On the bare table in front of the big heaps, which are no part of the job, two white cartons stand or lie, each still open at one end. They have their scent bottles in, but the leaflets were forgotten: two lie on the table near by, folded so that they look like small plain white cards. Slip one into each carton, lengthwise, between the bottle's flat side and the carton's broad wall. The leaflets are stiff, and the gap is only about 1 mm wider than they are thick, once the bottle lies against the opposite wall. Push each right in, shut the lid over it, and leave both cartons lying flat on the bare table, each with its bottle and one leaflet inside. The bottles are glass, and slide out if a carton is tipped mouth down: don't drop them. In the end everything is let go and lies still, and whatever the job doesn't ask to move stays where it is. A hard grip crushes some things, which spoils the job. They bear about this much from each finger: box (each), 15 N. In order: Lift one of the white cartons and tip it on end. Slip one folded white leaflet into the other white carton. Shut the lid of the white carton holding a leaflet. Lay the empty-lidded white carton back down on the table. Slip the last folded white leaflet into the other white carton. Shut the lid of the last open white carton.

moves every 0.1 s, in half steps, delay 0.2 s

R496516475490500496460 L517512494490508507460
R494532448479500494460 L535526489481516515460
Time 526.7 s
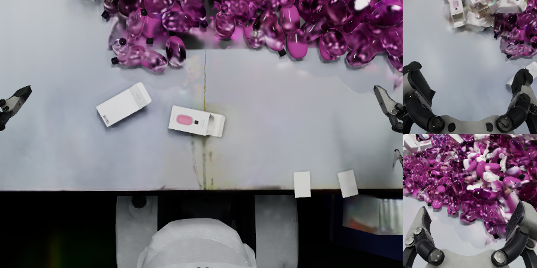C597 R584668255473528592596500528121e571650122 L412665253521560577597498475120e421650132

R497526456484502496460 L530516495486512512463
R497524456484502496460 L531514496486512512482
R494532445479502494472 L538524489481516515493
R496524458484500496487 L531514493488514510500e452486510
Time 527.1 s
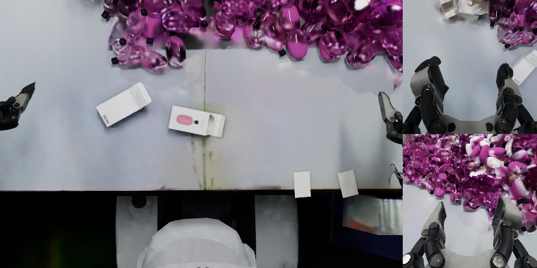C597 R583673248474538589596500528068e570646117 L416669251521570568595502468075e417650134

R494524456484500496500 L530514495486514512500e441482516
R493534442479502494500 L538526489481516518500
R495526455483502495500 L531516493488512513500
R494524456483500495500e499470477 L532516494486514512500e442478533
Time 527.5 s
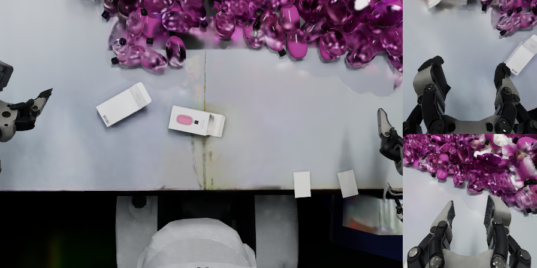C597 R582678238476551583596500527048e568641112 L423674248520580556591507458071e408648138

R492532447479500494500 L536524490481516515500e426472554
R491526456483500498500 L527520492486514512500
R491524456483500498500 L531518493485514511500
R492532444479500494500 L536526490479516516500e458482572
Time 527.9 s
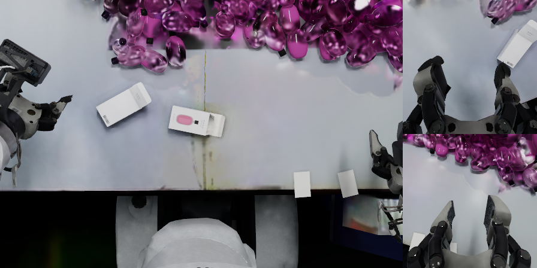C597 R581684229479562576596500527048e567634106 L429678247517588545585510449071e398644146

R493526458484502496500 L528516496486512512500e450472560
R491526456484502496500 L525518493485514513500
R492532444477500495500 L535526489479518516500
R491524456483500498500 L527518495486514512500e452448581
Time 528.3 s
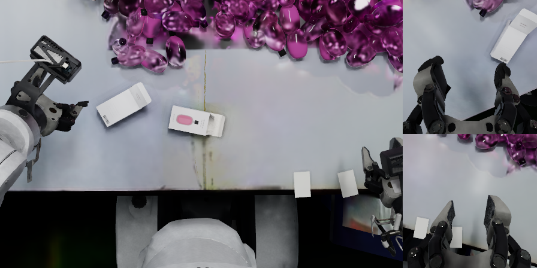C597 R580690219482571568596500526048e565630103 L436682245512594533579510440071e390640158

R491526459483502495500 L520516496486514515500e463442591
R489536447476502494500 L531524490481516518500
R490526461483500498500 L518516498488512516500
R491524459484500496500 L523516499486514515500e502454589
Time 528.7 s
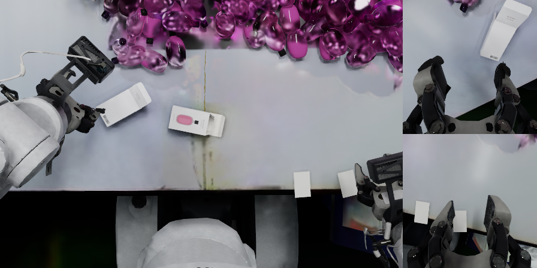C597 R579696210486581556597500525048e563626101 L443687242506598519572508431071e382631176

R491534445477500495500 L532524492479516516500
R490526458483500498500 L520514502489512515500
R493518463489502498500 L517512502492512512500
R496518458487502496500 L522516493486512512500
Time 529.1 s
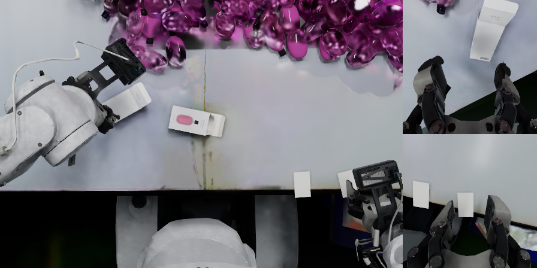C597 R577702200488589545597500526048e562623099 L448691240497600506564507423071e384622195

R494516459489500498500 L521514498488510510500e532470565
R493512469491500498500 L514510502492508509500
R497506483 L513510501492508509500
R497502494 L517510497490508507500
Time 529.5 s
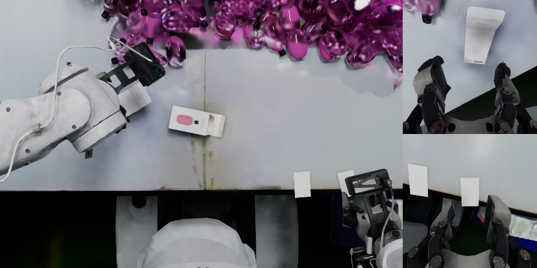C597 R577705193491592538597499525048e560620098 L453694239491600498558504418071e389617207

L513508501495506506500
L508508500496506504500
L508506497495504506500e520476529
L508506497495504506500e522472532
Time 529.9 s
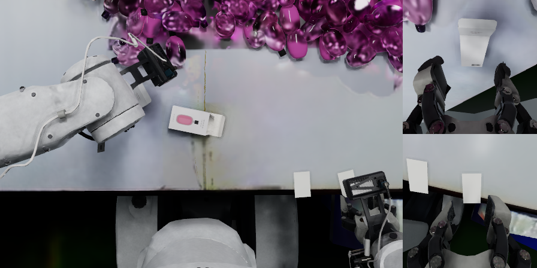C597 R577706192491593537597500525048e560619098 L456696238486599493554502416071e394615214

L506504505497506506500
L507506501496504504500
L506504500
Le508476515
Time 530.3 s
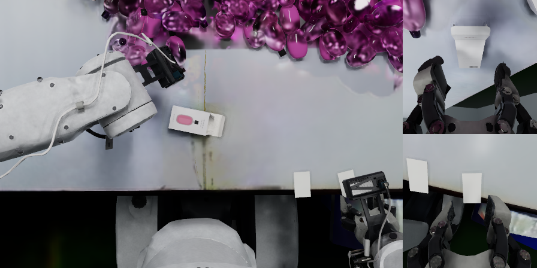C597 R577706191491593537597500525048e560619098 L457698238482598490551501414071e398612218

Le506476514
L496498504
hold
hold
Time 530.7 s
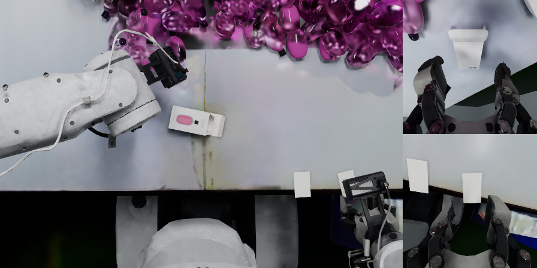C597 R576706191491593537597500525048e560619098 L458698238482598489550500414071e400610220

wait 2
R504518496500498503500 L493520499500502500495
R507532490 L489538498500504500495
R510528490 L487534496499502501495
R506518497 L491528495499500501495e509484511
R501516501 L494526497500500500495e512478517
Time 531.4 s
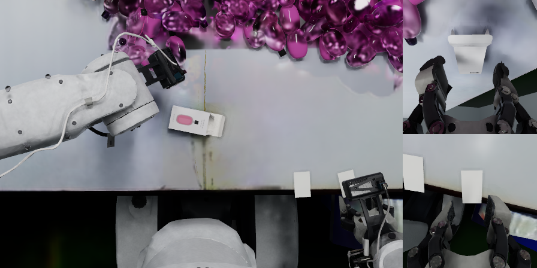C597 R577710190490593536597501525048e560620098 L457702238481598490549500413067e400610220

R499514501 L487522502
R499508501 L492518500
R500504503 L496516499
L497514497e510486512
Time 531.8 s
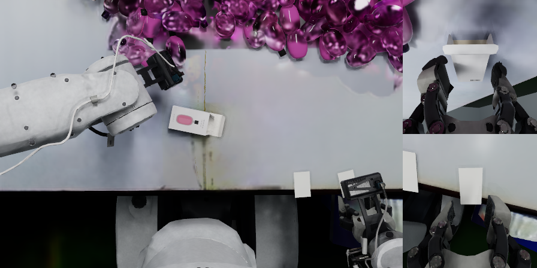C597 R578713190490593536597501525048e561621098 L455707237482598490549500413062e401609222

L497512497e512482514
L493510505
L496510502
L499508499
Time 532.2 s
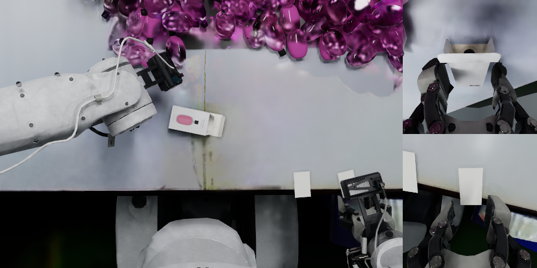C597 R578713190490593536597501525048e561621098 L455710237482598490549500413062e403607223

R500502500 L499504499500500500495
R500504500 L499502499500500500495e507486510
L499502499500500500495e507484510
L497500503501502501495
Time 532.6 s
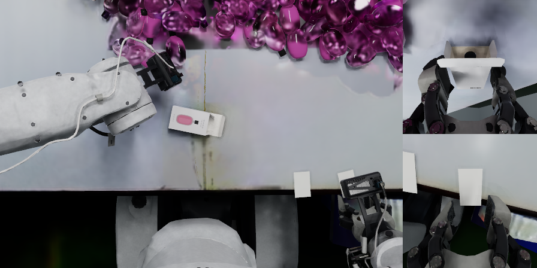C597 R578713190490593536597501526048e561621098 L455711237482598490549500413059e403607223

L499500501500502500495
L500500500500500500495
L500500500500500500495
hold
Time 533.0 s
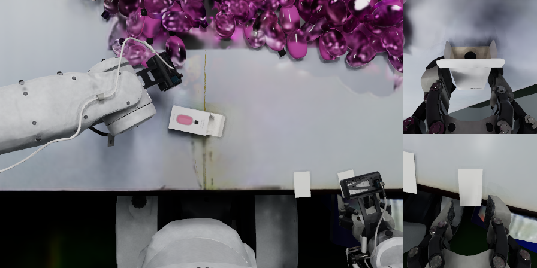C597 R578714190490593536597501526048e561621098 L455711237481598490549500413052e404606224

hold
hold
hold
L500482497507498487500
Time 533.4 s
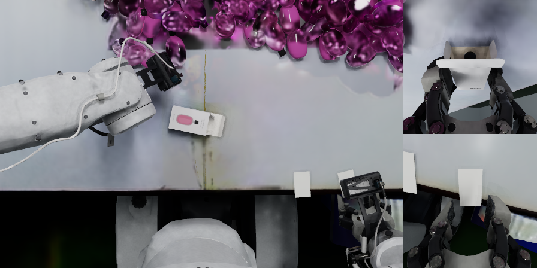C597 R578714190490593536597501526048e561621098 L454711237481598490549501413051e403605223

L498464496514496473500
R500500500500500500495 L491464495519488471500
R500500500500500500495 L491472492517484472500
R500500500500500500495 L487476485516482474500
R500500500500500500495 L484478482517480475500
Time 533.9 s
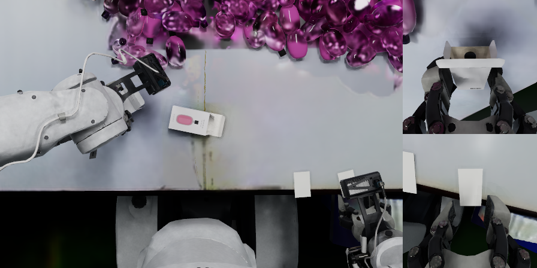C597 R578714190490593536597501526045e561621098 L454706236499600500554501416051e391601216

R500500500500500500495 L485484481519480477500
R500500500500500500495 L487490482518478478500
R500500500500500500495 L485492481519478479500
R500500500500500500495 L484492479519478479500
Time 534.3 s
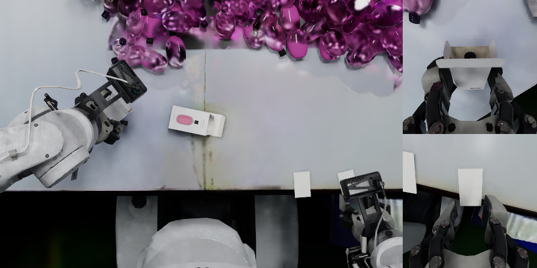C597 R578714190490593536597501526038e561621098 L451702234517597516565501424051e378599201

R500500500500500500495 L482494475518478481500
R500500500500500500495 L482494478519478479500
R500500500500500500495 L484494477519478479500
L481496477519478482500
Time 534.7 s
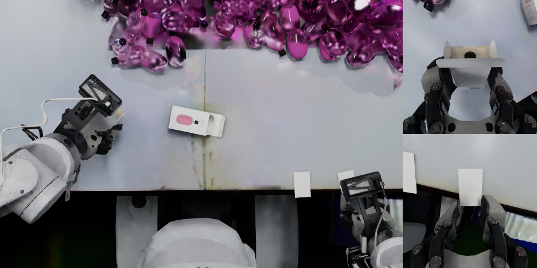C597 R578714190490593536597501526032e561621098 L449699232528590534577501436051e371598187

L482498478522478485500
L481500477522478488500
L483502474522478488500
L482502475524478489500
